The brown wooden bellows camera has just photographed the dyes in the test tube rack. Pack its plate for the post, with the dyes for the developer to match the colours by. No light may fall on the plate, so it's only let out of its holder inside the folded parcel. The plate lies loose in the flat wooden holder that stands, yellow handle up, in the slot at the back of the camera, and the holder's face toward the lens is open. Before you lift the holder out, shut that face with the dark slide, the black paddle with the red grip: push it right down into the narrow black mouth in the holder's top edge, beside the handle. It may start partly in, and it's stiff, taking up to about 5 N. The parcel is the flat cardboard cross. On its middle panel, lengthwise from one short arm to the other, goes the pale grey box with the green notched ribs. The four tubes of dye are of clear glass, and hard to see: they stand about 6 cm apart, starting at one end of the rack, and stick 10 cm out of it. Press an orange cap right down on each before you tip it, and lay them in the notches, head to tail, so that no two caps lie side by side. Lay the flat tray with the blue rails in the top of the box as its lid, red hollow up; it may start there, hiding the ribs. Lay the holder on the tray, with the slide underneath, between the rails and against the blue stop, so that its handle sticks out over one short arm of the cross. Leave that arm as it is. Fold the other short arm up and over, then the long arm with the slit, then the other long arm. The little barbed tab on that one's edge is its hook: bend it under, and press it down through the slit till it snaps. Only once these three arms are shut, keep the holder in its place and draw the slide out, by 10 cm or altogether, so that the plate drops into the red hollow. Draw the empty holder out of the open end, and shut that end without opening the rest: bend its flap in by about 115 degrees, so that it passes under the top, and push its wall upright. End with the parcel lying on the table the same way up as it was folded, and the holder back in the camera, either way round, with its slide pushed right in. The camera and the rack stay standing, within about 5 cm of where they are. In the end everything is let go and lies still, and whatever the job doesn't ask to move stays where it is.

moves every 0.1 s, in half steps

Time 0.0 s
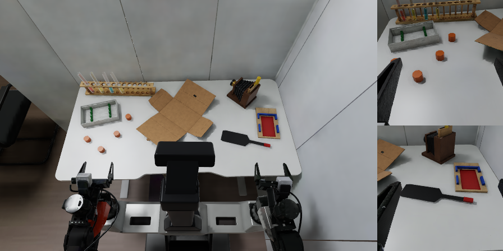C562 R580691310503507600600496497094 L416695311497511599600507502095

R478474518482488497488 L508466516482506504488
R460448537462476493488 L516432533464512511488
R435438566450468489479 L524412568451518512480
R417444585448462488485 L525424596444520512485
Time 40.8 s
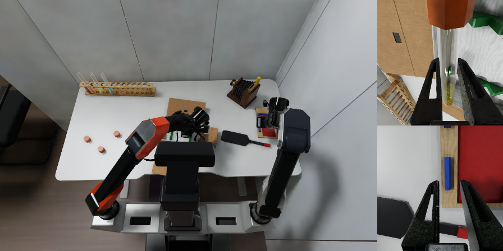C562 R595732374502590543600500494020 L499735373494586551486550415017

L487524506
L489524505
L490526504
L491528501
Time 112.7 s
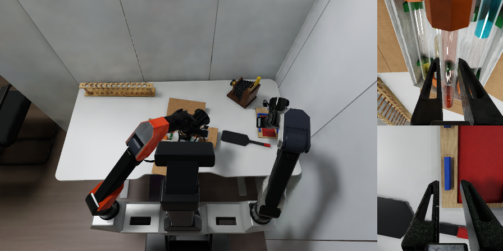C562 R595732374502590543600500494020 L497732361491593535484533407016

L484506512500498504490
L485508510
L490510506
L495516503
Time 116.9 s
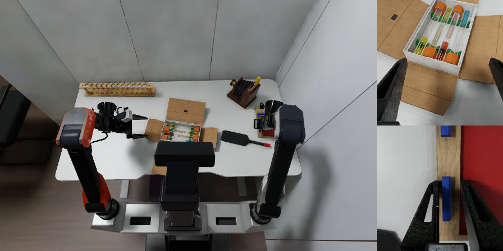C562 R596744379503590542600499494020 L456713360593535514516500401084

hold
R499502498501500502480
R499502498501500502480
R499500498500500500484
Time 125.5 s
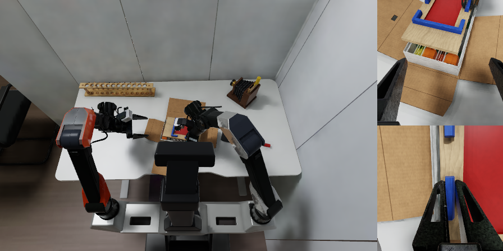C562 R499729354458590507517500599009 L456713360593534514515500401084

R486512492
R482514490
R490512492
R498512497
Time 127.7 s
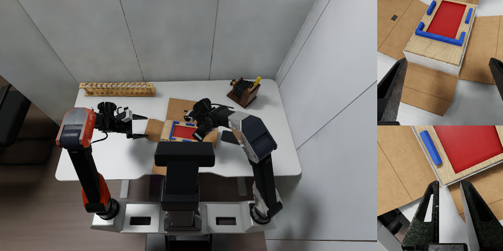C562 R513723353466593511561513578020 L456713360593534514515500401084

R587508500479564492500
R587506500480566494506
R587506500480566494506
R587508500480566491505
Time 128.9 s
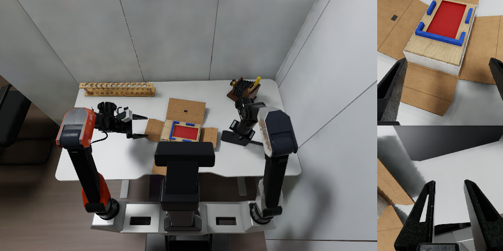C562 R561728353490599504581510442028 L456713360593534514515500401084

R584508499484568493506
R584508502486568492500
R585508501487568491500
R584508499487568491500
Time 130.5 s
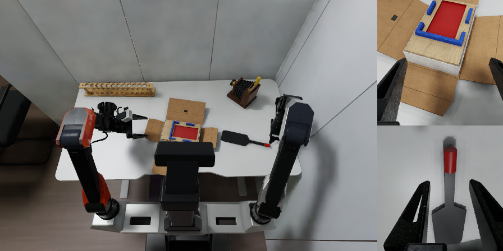C562 R601733353499599486474486404037 L456713360593534514515500401084

hold
R501522494
R499540491
R497536488
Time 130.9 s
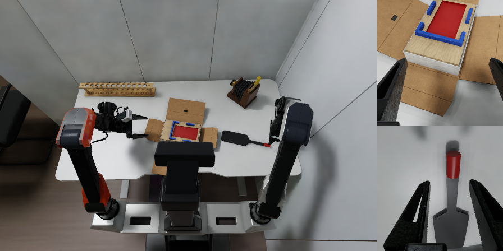C562 R602736353499599487474488404037 L456713360593534514515500401084

R498534489
R499532494
R497530492
R497524492
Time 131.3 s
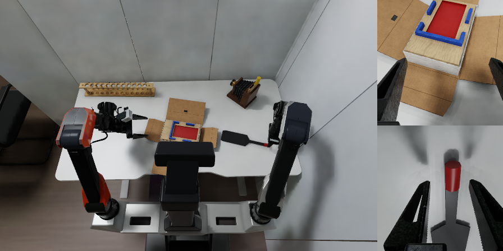C562 R602742352499599487474487404037 L456713360593534514515500401084

R499520494500500500495
R497518495500500500495
R497518495
R497518495
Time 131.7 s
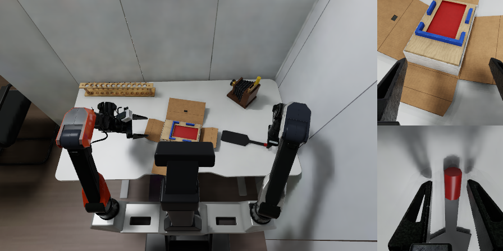C562 R602745352499599488474488404033 L456713360593534514515500401084

R497518495
R497512495
R496506498
R497504499
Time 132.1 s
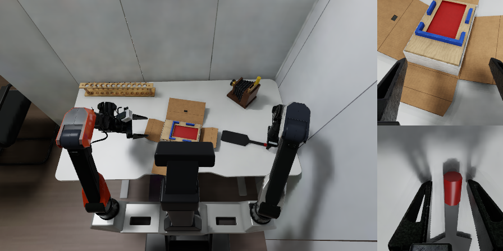C562 R602746351499599487474488404033 L456713360593534514515500401084

R497504499
R497504499
R497504499
R497504499
R497502499
R497502499498498501467
R499502498498500501467
R499502498500500500482
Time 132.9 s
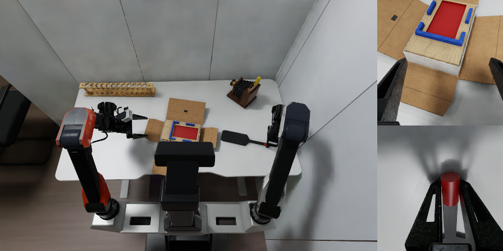C562 R602746351499599487474488404016 L456713360593534514515500401084

R501502497500500500485
R501500497498500501485
R499500498498500501485
R499462498500498500490
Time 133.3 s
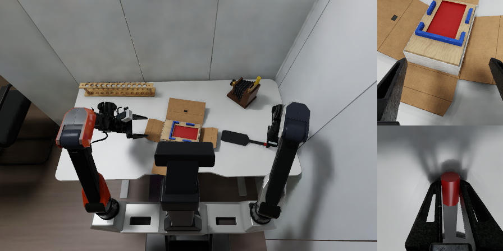C562 R601746351499599486474486404016 L456713360593534514515500401084

R498422501
R488386526519480504490
R481372549539462509490
R474386552546452509490
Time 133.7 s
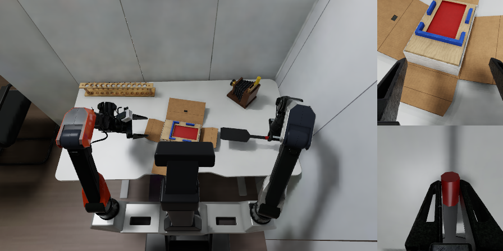C562 R598728354495600497494497400016 L456713360593534514515500401084

R469402552548448508490
R466412552548448505490
R466414552549446502490
R466414552548446498490
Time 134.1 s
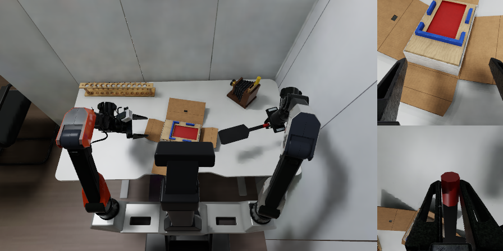C562 R591712364486596524532527409016 L456713360593534514515500401084

R468414551549448495490
R467416549551446494490
R468416546550448492490
R468416546549450488490
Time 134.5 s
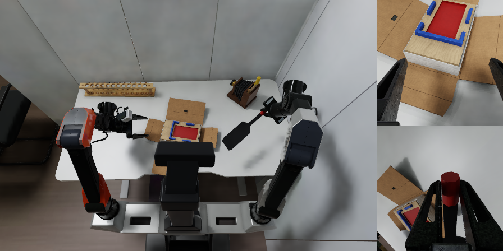C562 R584698373476585546564550442016 L456713360593534514515500401084

R468416546550450485490
R467416545551450484490
R467416545553452483490
R467418542554454480490
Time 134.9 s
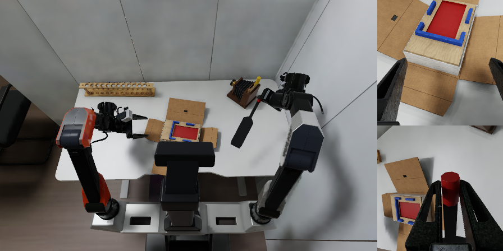C562 R578684382465570562584553487016 L456713360593534514515500401084

R467418542553454479490
R468418539554456478490
R469418541554458478490
R468422539553458476490
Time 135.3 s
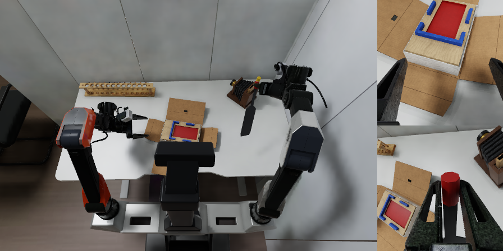C562 R571670390453552571588535532016 L456713360593534514515500401084

R469420541557460474490
R471426537554464473490
R474428533551466475490
R494454520534480486490
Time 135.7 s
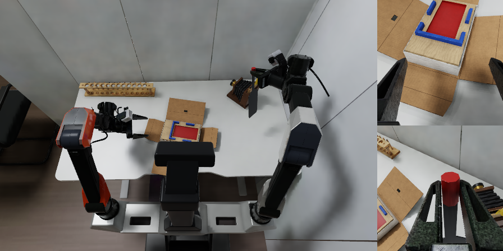C562 R566658397442536573579504561016 L456713360593534514515500401084

R518480510516494495490
R519492500
R513492499
R505490497
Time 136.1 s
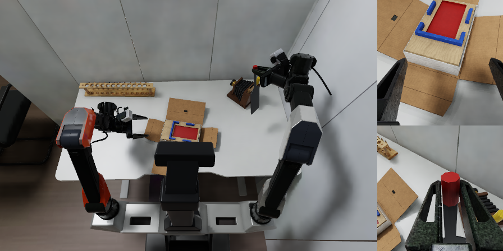C562 R568658398441535573578501562016 L456713360593534514515500401084

R502488496
R502488496
R503486498
R503488498
R502494499
hold
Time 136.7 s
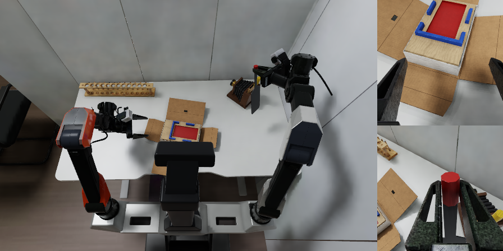C562 R569657397442534574578501562016 L456713360593534514515500401084

hold
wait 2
R508482535517500513490
R518466569534502528490
R532474589536500532490
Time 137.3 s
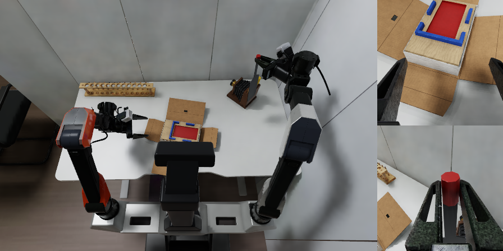C562 R570649406438513578578500562016 L456713360593534514515500401084

R540492593527496528490
R551504586514498515490
R558506570507500503490
R554502541
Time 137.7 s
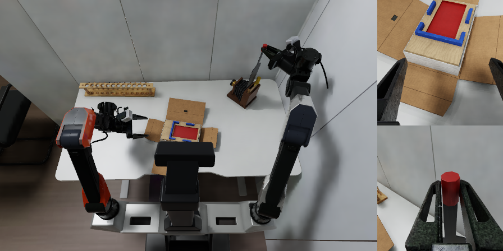C562 R580650420436500577577502564016 L456713360593534514515500401084

R547500522503500501490
R536502501502500503490
R529504486
R516518488
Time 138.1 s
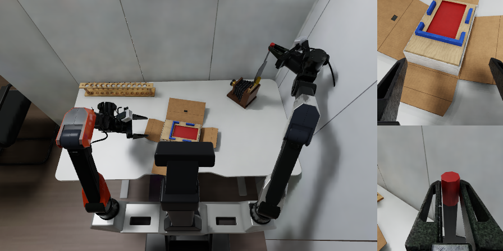C562 R586649420436498577577501564016 L456713360593534514515500401084

R507526496
R498532504
R494534509494500499490
R493524507
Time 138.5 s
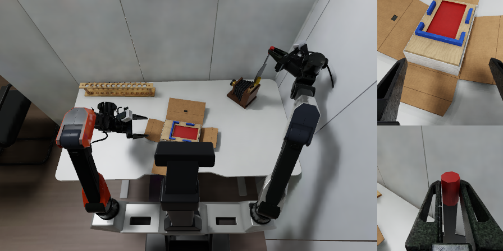C562 R586653420436499577577500564016 L456713360593534514515500401084

R493514504
R495508503
R495506503
R495506503
R495506503
R497504502
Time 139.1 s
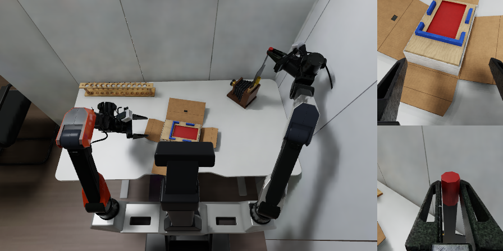C562 R586655420436500577577501564016 L456713360593534514515500401084

hold
hold
hold
R493514504
R489528509
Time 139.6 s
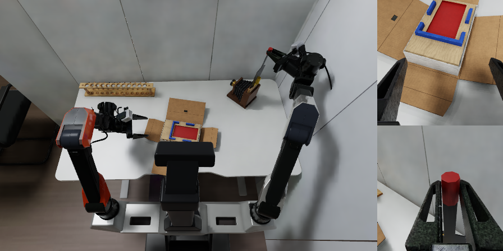C562 R585656421436499577577501564016 L456713360593534514515500401084

R488548510
R493564507
R498574504
R503592505494502501490
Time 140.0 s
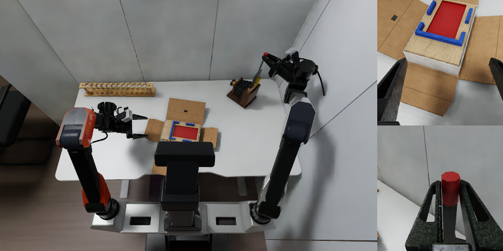C562 R584665422436498577577499564016 L456713360593534514515500401084

R503594505494502501490
R501580502
R501558502
R504552502
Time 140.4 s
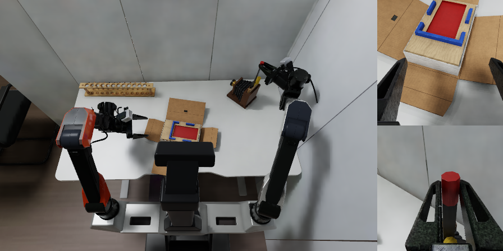C562 R584676422436498577577499564016 L456713360593534514515500401084

R501548502
R503550501
R503546501494500501490
R501532502
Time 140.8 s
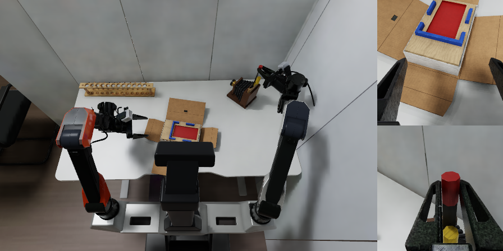C562 R584682422436499577577499564016 L456713360593534514515500401084

R501526502
R501524502
R501530502
R501532502
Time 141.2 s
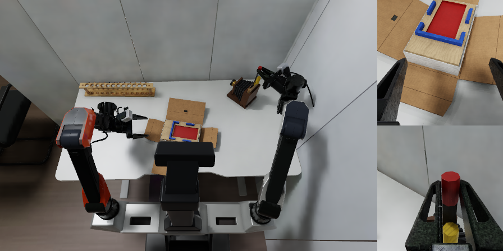C562 R584683422436498577577499564016 L456713360593534514515500401084

R503534501
R503536501494502501490
R503536501492502503490
R504536502492502503490
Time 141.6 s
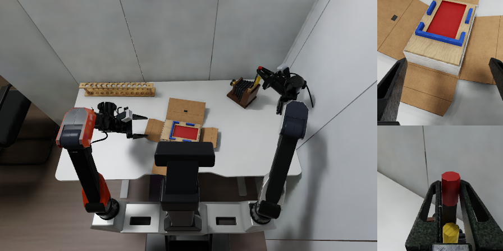C562 R583683422436497577577497564016 L456713360593534514515500401084

R504536502490500504490
R504536502490500504490
R504536502489502502490
R504536502489502502490
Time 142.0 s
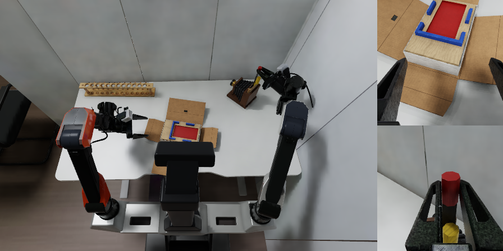C562 R583683422436497577577497564016 L456713360593534514515500401084

R504536502489500502490
R504536502490500504490
R504536502490502504490
R501518502496500500490
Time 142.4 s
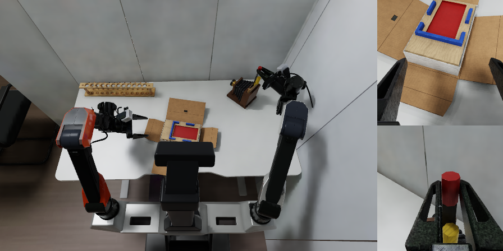C562 R583683422436496577577497564016 L456713360593534514515500401084

R497500499500500500490
R500502500500500500527
R500504500497500499527
R500504500497500499521
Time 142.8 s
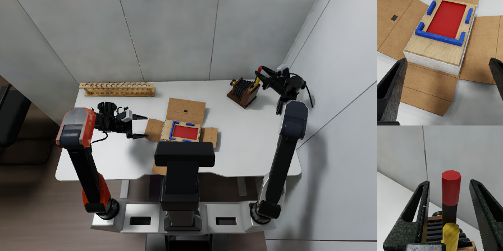C562 R583684422436497577577497564040 L456713360593534514515500401084

hold
hold
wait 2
R503522498494494494500
R505542497486490490500
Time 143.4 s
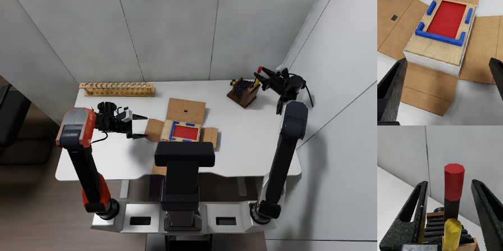C562 R583687422434502575575497566041 L456713360593534514515500401084

R511546498485490491500
R515530498489494493500
R513524499491496494500
R511522498492496495500
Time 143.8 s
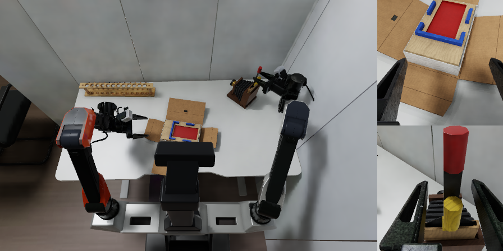C562 R584694421430511571571498571041 L456713360593534514515500401084

R509520499492498495500
R512520500493498497500
R511516498493498497500
R512516500495498496500
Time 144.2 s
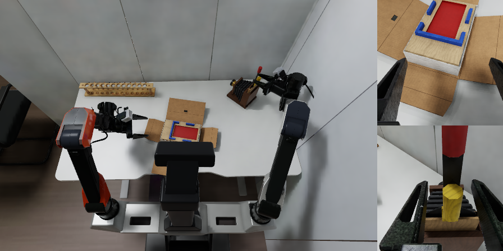C562 R584697421429516568569499572041 L456713360593534514515500401084

R509514499493498497500
R509512499
R509508499
R507504500
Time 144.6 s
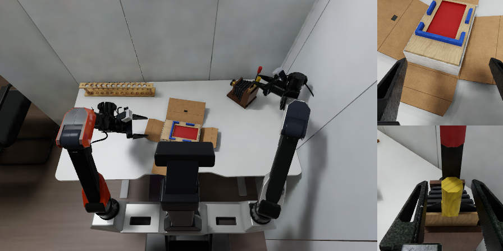C562 R584699421428519567568500573041 L456713360593534514515500401084

R507502500
R507502500
R507502500
R507502500
R506500501
hold
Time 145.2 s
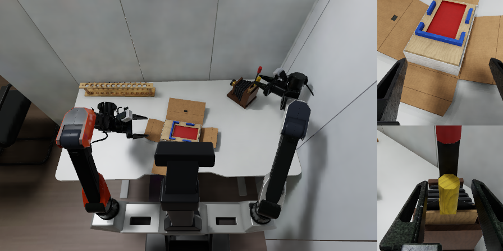C562 R585699421429519567569500573041 L456713360593534514515500401084

hold
hold
hold
R500500500500498500460
R500500500500498500460
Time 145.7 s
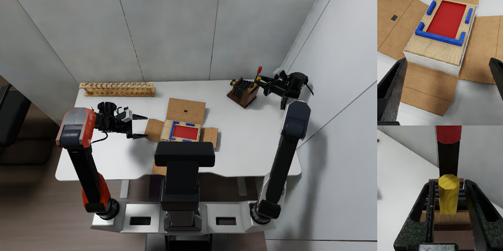C562 R585699421428518567568500574022 L456713360593534514515500401084

R500500500500500500473
R500500500500500500484
R500500500499500498484
R501500502500500500484
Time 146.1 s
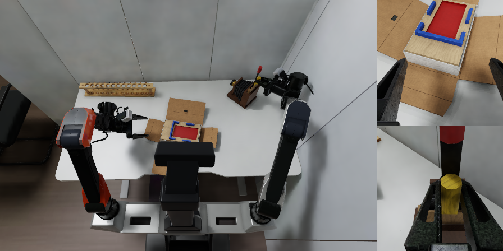C562 R585699421427519566567500574017 L456713360593534514515500401084

R502466499
R500432500
R500400500
R499372498508498497490
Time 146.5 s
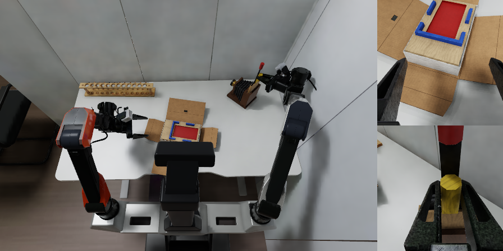C562 R586692421428521566569504573017 L456713360593534514515500401084

R499368498510498496490
R498370497510498496490
R498390471499502503490
R498408444489504509490
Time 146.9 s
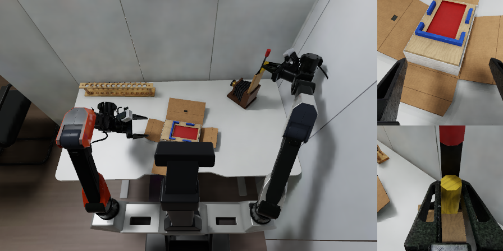C562 R586672418429521567569506572017 L456713360593534514515500401084

R481450410464510522490
R465482392445516530490
R451496384439518531490
R449492388441518530490
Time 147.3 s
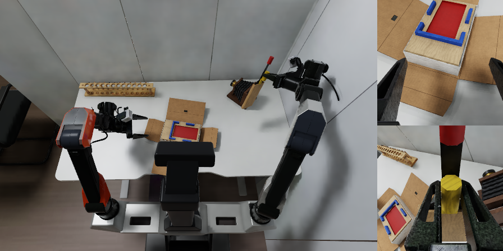C562 R581669398432532566572546552017 L456713360593534514515500401084

R447490401443520529490
R449492411440520528490
R450494420440522526490
R452496427439524524490
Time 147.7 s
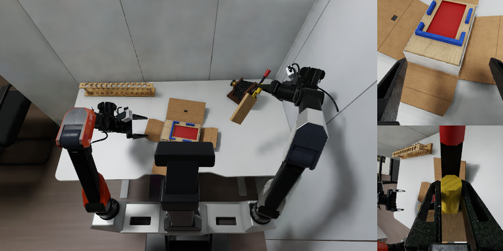C562 R573670382437548561566575510017 L456713360593534514515500401084

R449492433440524521490
R450492439442524520490
R449490445444526516490
R450492446443528515490
